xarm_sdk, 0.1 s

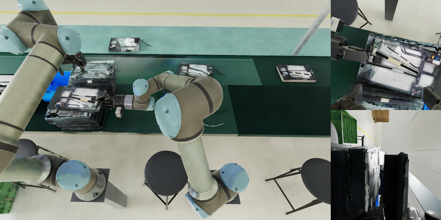R 397 341 183, 6 100 -1, 1 1 100, 23. L 414 379 374, 0 0 -100, -21 98 0, 87. Camera -172 -46 981, 54 0 -84, 1 -100 1
right.set_servo_cartesian([396.9, 341.1, 183.0, 90.4, -0.4, 176.7])
right.set_gripper_position(226)
left.set_servo_cartesian([413.6, 379.4, 373.6, -179.9, 0.0, -168.0])
left.set_gripper_position(849)

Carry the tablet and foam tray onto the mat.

right.set_servo_cartesian([352.2, 309.6, 187.6, 90.1, 0.0, 168.6])
right.set_gripper_position(0)
left.set_servo_cartesian([413.3, 379.4, 373.5, -179.9, 0.0, -168.0])
